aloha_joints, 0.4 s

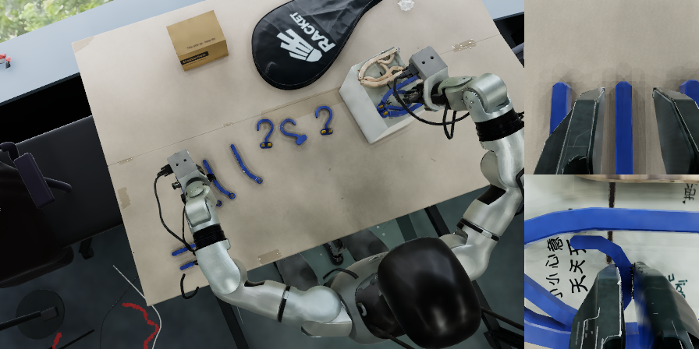R joints -114 -69 81 35 99 84 2, 353 -234 187, 42 7 -90, 17 -99 0, 7. L joints -68 66 -53 37 -92 50 14, 400 298 46, 61 9 -79, 14 -99 0, 24. Camera 172 190 942, 17 -7 -98, -36 -93 0
[-1.193, 1.151, -0.932, 0.650, -1.601, 0.867, 0.251, 0.29, -1.994, -1.201, 1.421, 0.617, 1.729, 1.464, 0.039, 0.08]

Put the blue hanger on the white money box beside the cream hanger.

[-1.195, 1.149, -0.925, 0.653, -1.590, 0.875, 0.246, 0.30, -1.987, -1.186, 1.438, 0.672, 1.691, 1.457, 0.062, 0.00]
